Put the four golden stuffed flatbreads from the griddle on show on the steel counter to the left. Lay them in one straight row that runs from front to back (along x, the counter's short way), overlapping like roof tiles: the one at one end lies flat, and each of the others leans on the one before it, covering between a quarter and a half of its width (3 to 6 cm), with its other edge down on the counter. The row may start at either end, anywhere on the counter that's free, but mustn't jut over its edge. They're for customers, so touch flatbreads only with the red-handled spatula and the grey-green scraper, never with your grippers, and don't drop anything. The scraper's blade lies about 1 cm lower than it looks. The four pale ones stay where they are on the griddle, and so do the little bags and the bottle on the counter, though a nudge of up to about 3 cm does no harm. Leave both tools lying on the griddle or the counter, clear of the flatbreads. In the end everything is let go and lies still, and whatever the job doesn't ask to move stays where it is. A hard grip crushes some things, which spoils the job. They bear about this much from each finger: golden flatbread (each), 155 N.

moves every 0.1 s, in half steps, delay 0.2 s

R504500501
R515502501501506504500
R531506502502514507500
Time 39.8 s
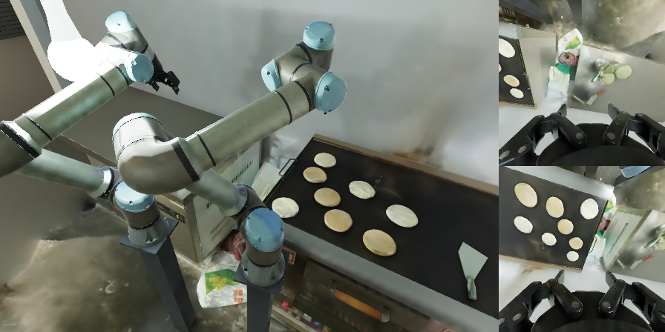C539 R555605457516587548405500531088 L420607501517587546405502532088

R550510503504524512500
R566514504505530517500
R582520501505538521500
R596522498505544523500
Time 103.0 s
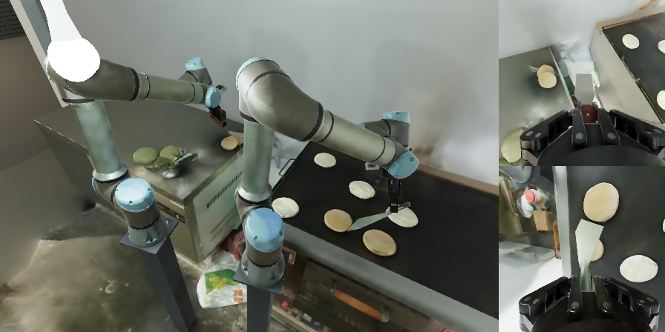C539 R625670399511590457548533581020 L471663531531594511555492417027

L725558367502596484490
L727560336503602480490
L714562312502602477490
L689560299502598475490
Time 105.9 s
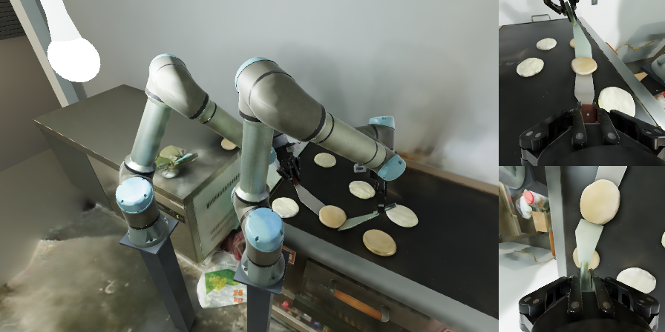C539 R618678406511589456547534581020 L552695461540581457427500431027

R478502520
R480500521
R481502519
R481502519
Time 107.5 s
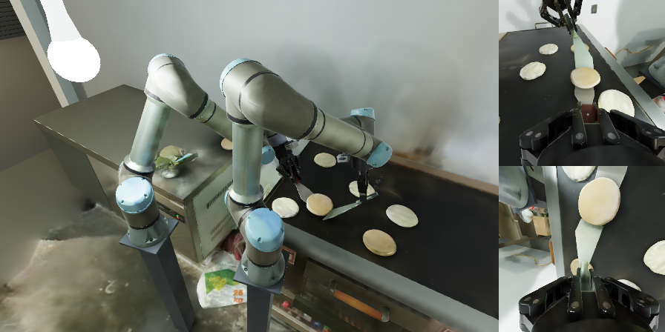C539 R607676418511589456547534581020 L552691461544577454428500431027

R507468492 L490448509491484490490
R507474492 L490456511494484494490
R505486493 L494474506497490497490
R503494497 L497486503
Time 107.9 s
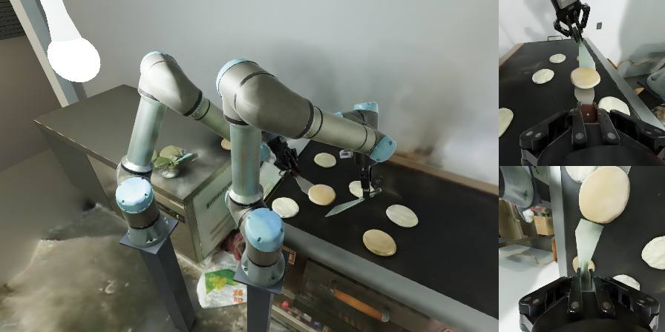C539 R608670417511589456547534581020 L550683463553570453434500425027

hold
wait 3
L490488509500492500490
L479480518500482500490
L461466537500470500490
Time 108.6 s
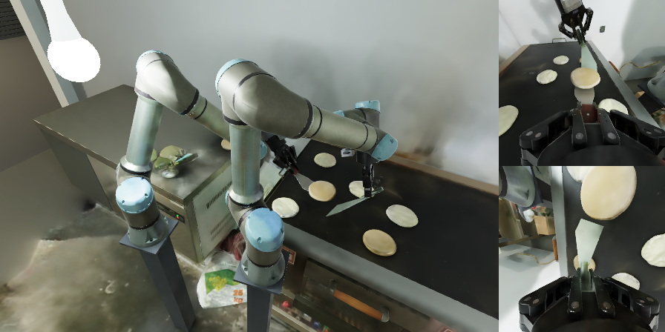C539 R608669417511589456547534581020 L550680464556569454437499422027

L452460547500464500490
L438446561500460500490
L431440565500460500490
L435444560500462500490
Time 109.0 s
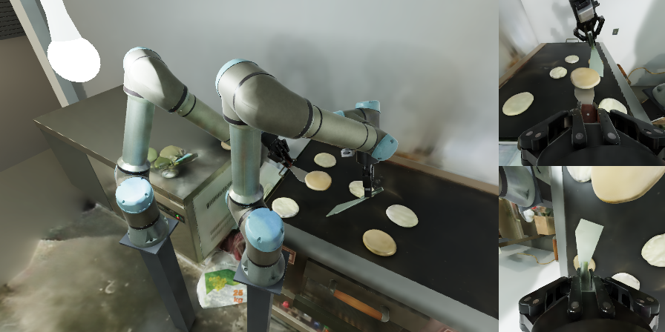C539 R608669416511589456547534581020 L543674470563569465452499412027

L444454552502462501490
L461480537502472501490
L471498528500482500490
L480516521500490500490
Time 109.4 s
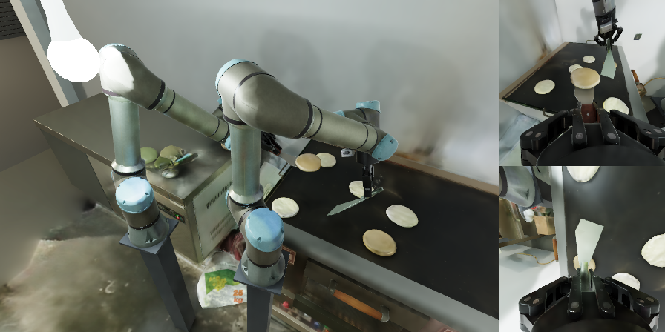C539 R608669416511589456547534581020 L531665481569570481474500403027

L478518520500490500490
L478518520500488500490
L478516522500488500490
L478518522500488500490
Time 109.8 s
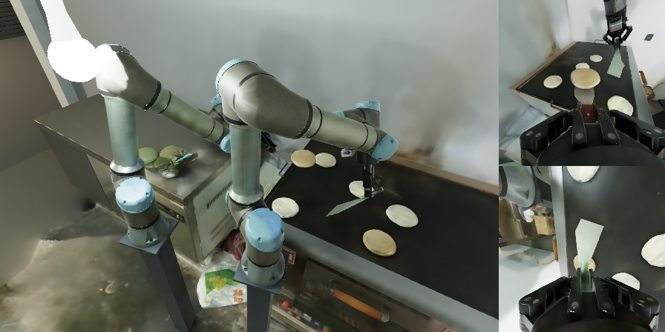C539 R608669416511589456547534581020 L527666485571569487482500402027

L481516517500492500490
L481516517499492502490
L481514519499490502490
L478516522499488502490
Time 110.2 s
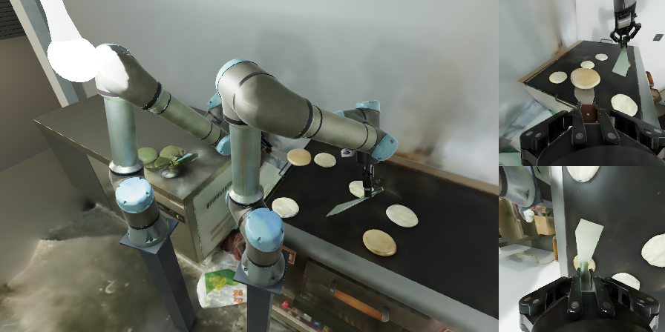C539 R608669416511589456547534581020 L523669488572569492489500401027

L478516520500490500490
L478518520500490500490
L478518520500490500490
L478518522500488500490
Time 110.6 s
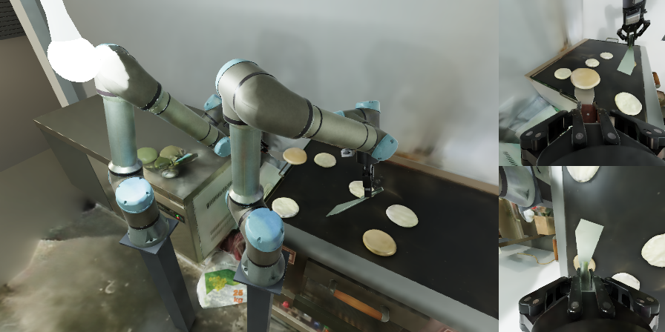C539 R608669416511589456547534581020 L519671492572569496495500400027

L483514517500492500490
L483514517499492502490
L481516519499490502490
L476518521499488502490
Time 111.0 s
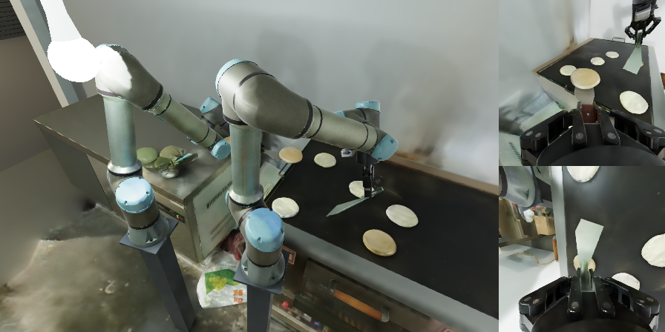C539 R608669416511589456547534581020 L515674495572569501502500400027

L478518522500488500490
L478516520500490500490
L478518520500490500490
L478518520500490500490
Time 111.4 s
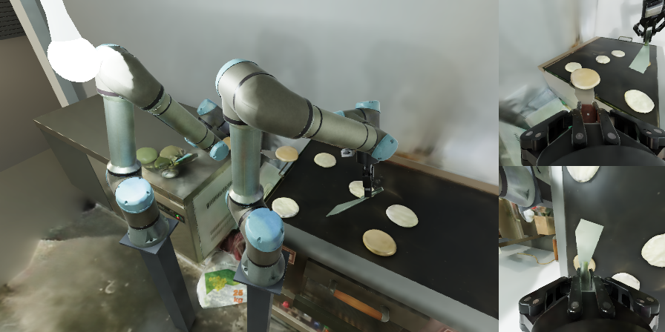C539 R608669416511589456547534581020 L512676499572570506508500400027

L481516517500490500490
L481514517499490502490
L481514519499490502490
L478516522499490502490
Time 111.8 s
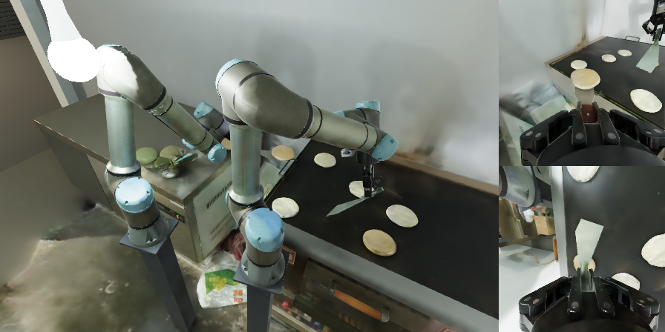C539 R608669416511589456547534581020 L508679502571569511515500401027

L478518522500490500490
L476518521502490501490
L478518520502490501490
L478518520500490500490
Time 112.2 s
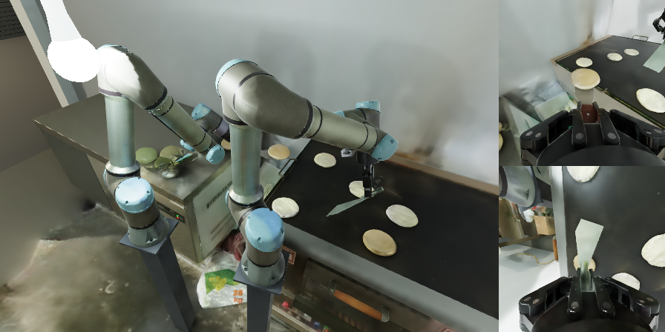C539 R608669416511589456547534581020 L504681506570570515521500402027

L481514517500490500490
L479514518499490502490
L479514518499490502490
L478516520499490502490
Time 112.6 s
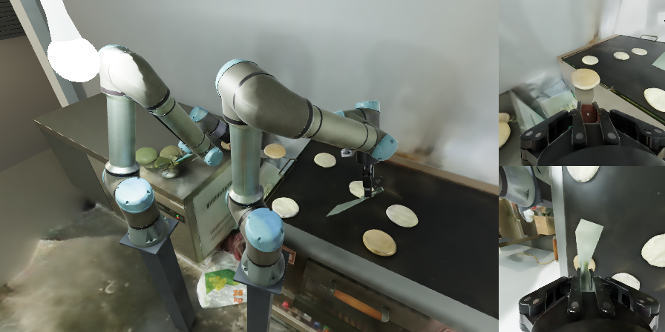C539 R608669416511589456547534581020 L500684509569570519527500404027

L478518520500490500490
L478518520500490500490
L478518522500488500490
L478516520499488502490
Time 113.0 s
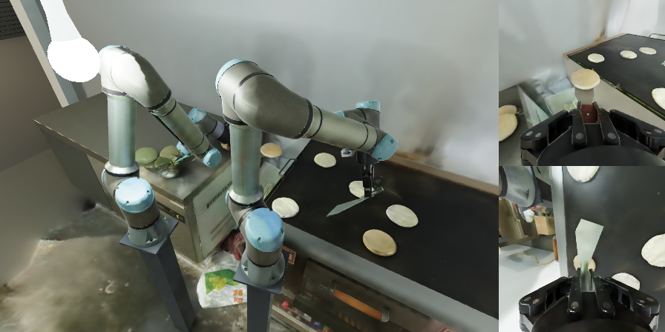C539 R608669416511589456547534581020 L496686513568570524533500406027

L481514517499490502490
L480514516500492500490
L479516518500492500490
L476518521500490500490
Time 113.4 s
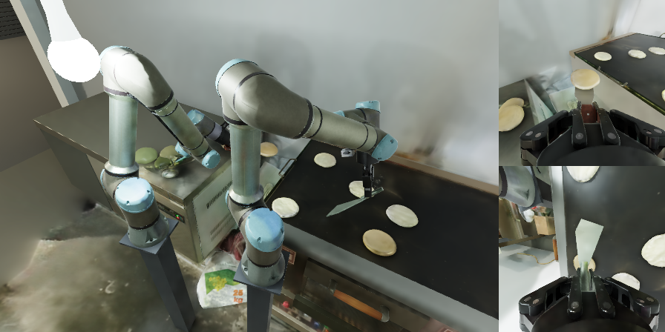C539 R608669416511589456547534581020 L493688516566570528539500408027

L478518522499488502490
L478518522499488502490
L478516520499490502490
L476516519500490500490
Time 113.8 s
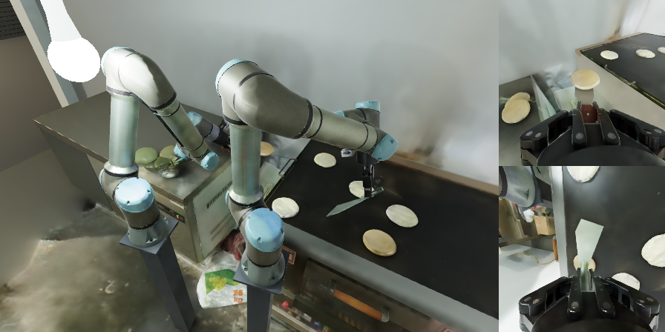C539 R608669416511589456547534581020 L488691520563570532545500411027

L480514516500492500490
L481516517500490500490
L481516519500490500490
L478516522500488500490
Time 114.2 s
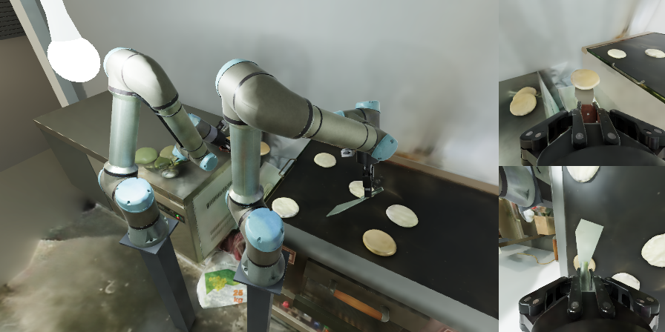C539 R608669416511589456547534581020 L485693523562570536550500413027

L476516521499490502490
L476516519499490502490
L476518519499490502490
L478516520500488500490
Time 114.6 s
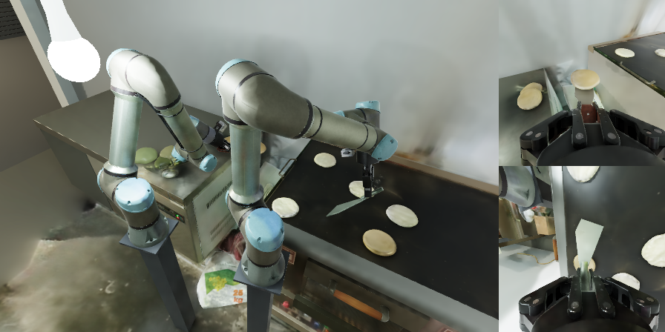C539 R608669416511589456547534581020 L481696526559570539555500417027

L481514517500490500490
L481514517500492500490
L479516518499492502490
L478516522499490502490
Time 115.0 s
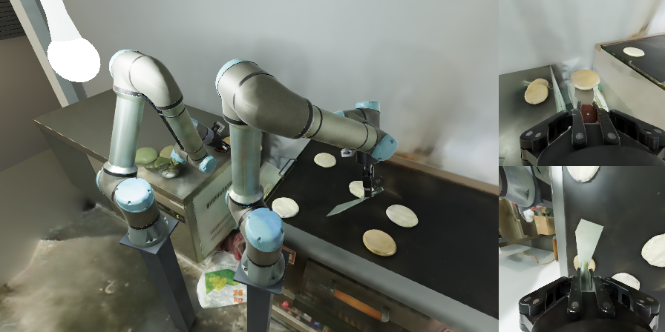C539 R608669416511589456547534581020 L477699530556571543561500421027

L478516522500488500490
L478516522500488500490
L478516522500488500490
L478516522499490502490
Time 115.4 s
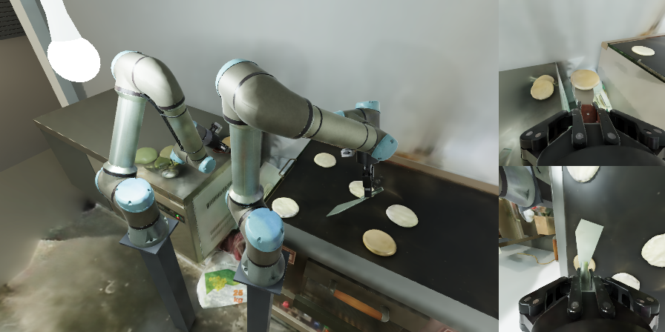C539 R608669416511589456547534581020 L473701533553571546565500424027

L481514517500492500490
L481514517500492500490
L481514519500490500490
L478516522497488501490
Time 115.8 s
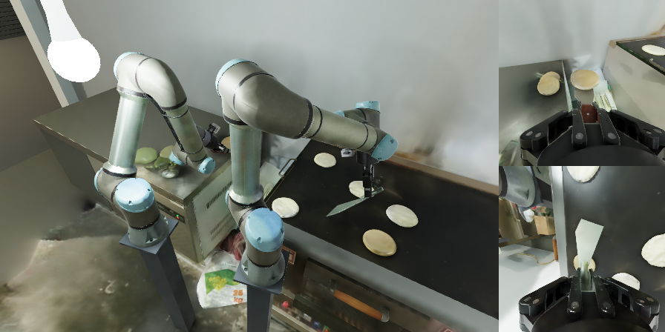C539 R608669416511589456547534581020 L469703536550571549570500428027

L478516522497488501490
L478516522500490500490
L476518521500490500490
L478516522500490500490
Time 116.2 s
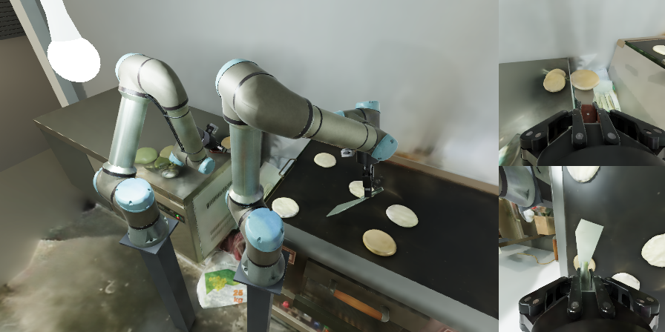C539 R608669416511589456547534581020 L465706540546572552575500434027

L481514517499490502490
L481514517499490502490
L479514518500490500490
L478516522500490500490
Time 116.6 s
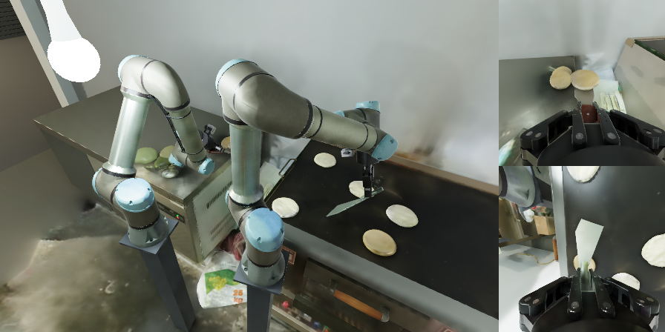C539 R608669416511589456547534581020 L462709543543572555579500438027

L478516522500490500490
L478516520499490502490
L478516520499488502490
L478516522499488502490
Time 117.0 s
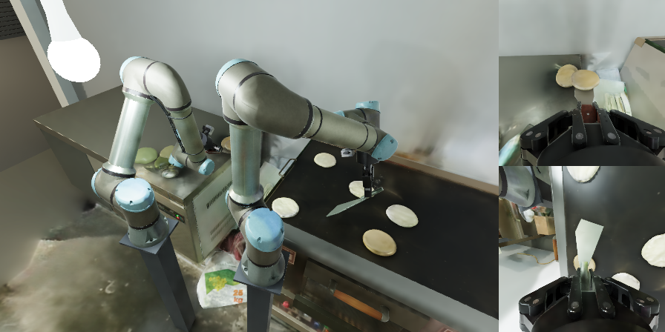C539 R608669416511589456547534581020 L458711547540572557582500443027

L481514519500490500490
L480514516498492499490
L480514516498492499490
L476516521499490502490
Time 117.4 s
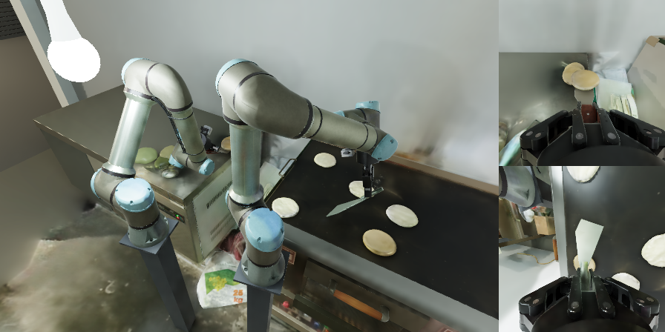C539 R608669416511589456547534581020 L454713550535572559586500449027

L478518522499490502490
L478516522499488502490
L478516520498488499490
L476518519500488500490
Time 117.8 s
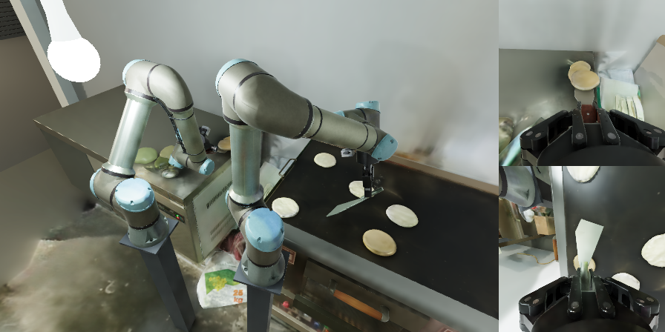C539 R608669416511589456547534581020 L450716553532573561589500454027

L480516516500492500490
L491512514492496506490
L500510513480498508490
L507486517468500514490
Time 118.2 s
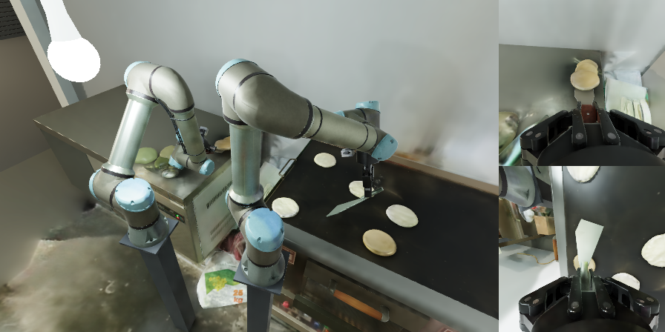C539 R608669416511589456547534581020 L446719557528573562591500459027

L506464519462500517490
L511444523460500518490
L510446525460500518490
L507450517460500518490
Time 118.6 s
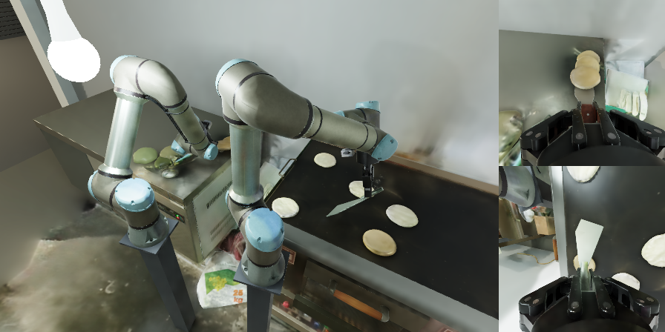C539 R608669416511589456547534581020 L447715559520586546592500460027

L501454504460500518490
L496480488475500510490
L491500482490500505490
L489516477
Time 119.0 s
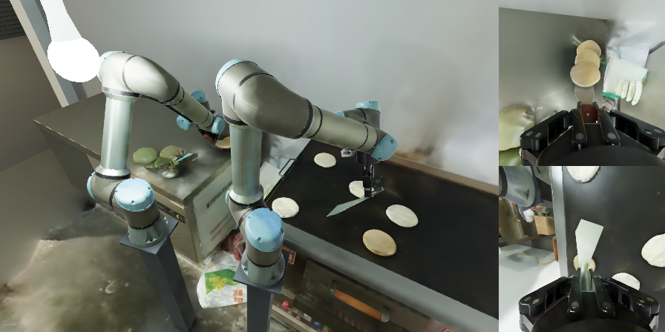C539 R608669416511589456547534581020 L448706561509597521592500460027

L489510477
L490506473497500501490
L489502471
L491502471
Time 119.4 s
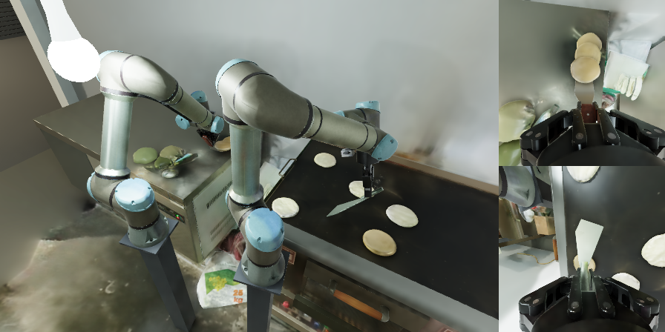C539 R608669416511589456547534581020 L446708558509597520592500460027

L489502471
L490500473
L489500471
L489500471
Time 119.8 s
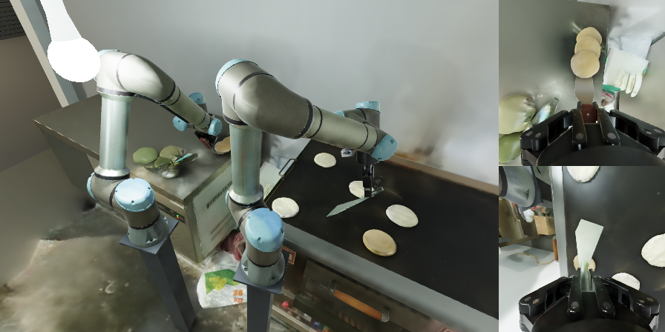C539 R608669416511589456547534581020 L444709552509598519592500460027

L489500471
L488498473
L480466448
L469434426
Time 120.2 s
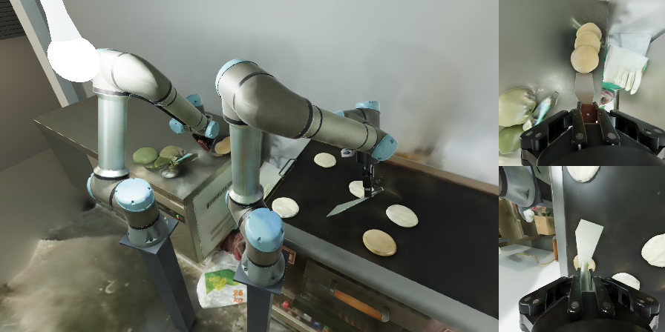C539 R608669416511589456547534581020 L441709546509598519592500460027

L477442443
L491478478
hold
hold
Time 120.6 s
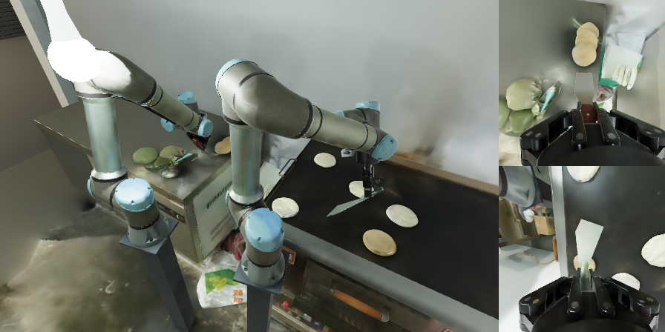C539 R608669416511589456547534581020 L437700537509598520592500460027

hold
R520500484500504500490
R577498438502514501490
R644498372503526499490
R684500306501534498490
R677506265500538500490
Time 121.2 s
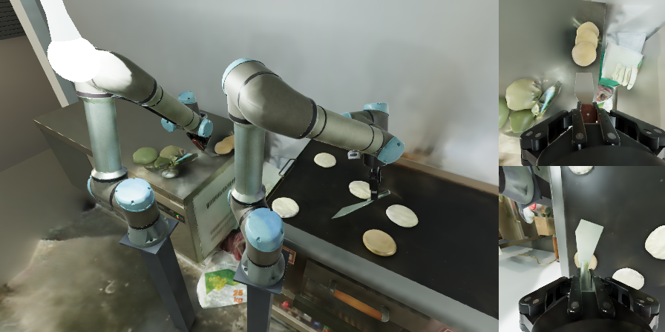C539 R617669410509589456551534579020 L437700537509598520592500460027

R641508266499534502490
R585508329500522500490
R535504419498510499490
R507502479
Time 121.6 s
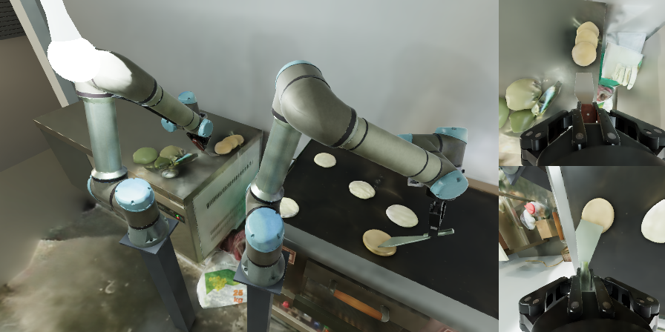C539 R648670366498590456568533565020 L437701537509598519592500460027

R500500500
hold
hold
hold
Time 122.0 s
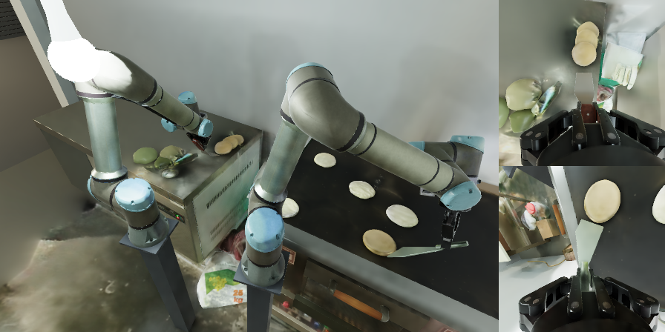C539 R649670364498589455569534564020 L437701537509598519592500460027

L510460495498506499490
L521422488499514497490
L548388479500528494490
L561392471501538490490
L574390464502544488490
L572390464502546488490
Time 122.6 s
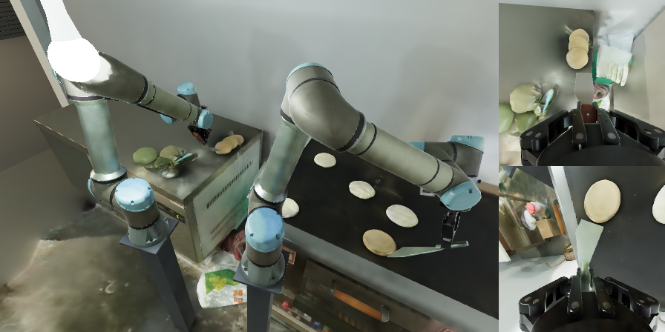C539 R649670364498589455569534564020 L442687534513598517587498450027

L546428478500528494490
L518468491501512498490
hold
hold
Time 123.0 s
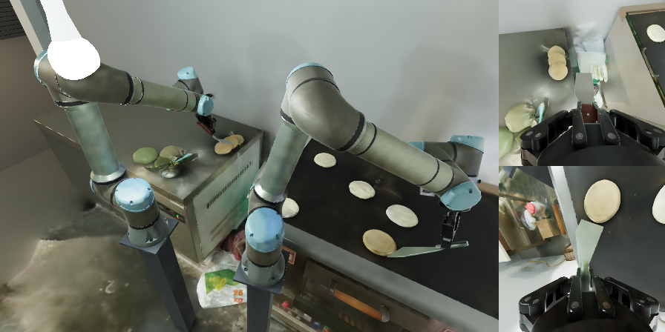C539 R649670364498589455569534564020 L453671529522597514572493431027

hold
L510498501501504498490
L540498501499514497490
L582498501499530497490
L627500496497546497490
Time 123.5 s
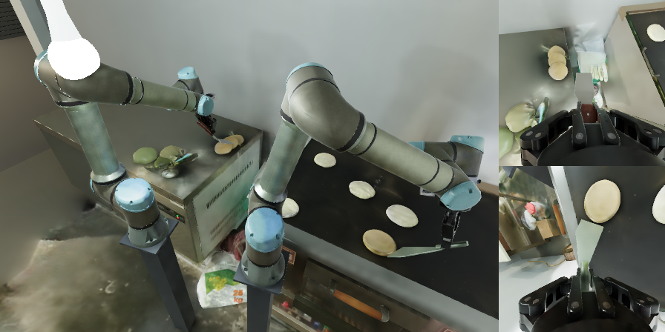C539 R649670364498589455569534564020 L454671529522597514571494430027

L663502487498558493490
L695506475497570490490
L718508458498578489490
L738514437498586489490
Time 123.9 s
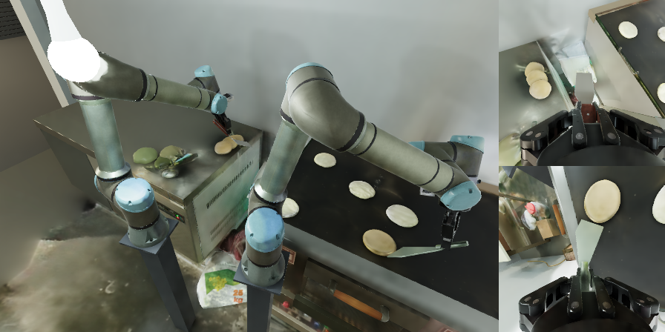C539 R649670364498589455569534564020 L483671527529596503542490410027

L747518413497590484490
L749524388498594482490
L742530366497592480490
L731534350497590480490
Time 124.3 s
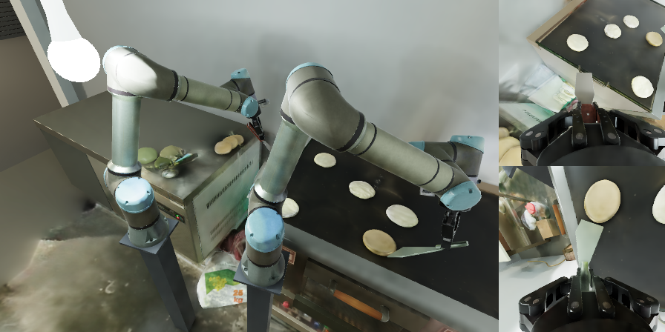C539 R649670364498589455569534564020 L528674513534592483486487402027

L712536337497586478490
L686536332497580478490
L657538335495572477490
L630536346494562481490
